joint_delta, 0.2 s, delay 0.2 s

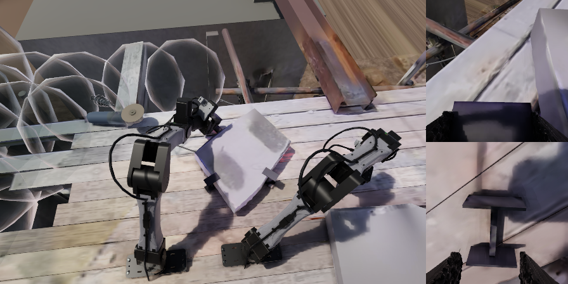R joints -62 125 109 -73 -1 -27, 203 -534 78, 1 0 -100, -57 -82 -1, 44. L joints -16 125 84 5 33 22, 518 -90 93, 49 -72 -49, -83 -56 1, 56. Camera -111 -38 932, 52 -4 -85, -10 -99 -2

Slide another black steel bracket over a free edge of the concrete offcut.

L484483471512486492459
